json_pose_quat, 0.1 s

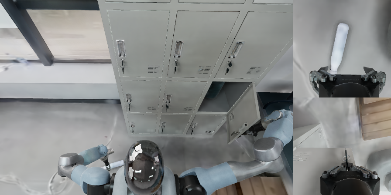R 365 -657 663, 6 37 -93, -98 20 1, 5. L 251 350 138, -16 -1 -99, -86 -48 15, 103. Camera -101 -7 1778, 56 1 -83, 2 -100 0
{"right": {"position": [0.365, -0.657, 0.663], "rotation": [0.143, -0.620, 0.761, 0.126], "gripper": 0.005}, "left": {"position": [0.251, 0.350, 0.138], "rotation": [0.046, 0.859, -0.506, -0.068], "gripper": 0.103}}

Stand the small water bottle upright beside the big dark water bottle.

{"right": {"position": [0.369, -0.657, 0.664], "rotation": [0.149, -0.620, 0.761, 0.121], "gripper": 0.000}, "left": {"position": [0.260, 0.350, 0.098], "rotation": [-0.012, 0.820, -0.564, -0.096]}}
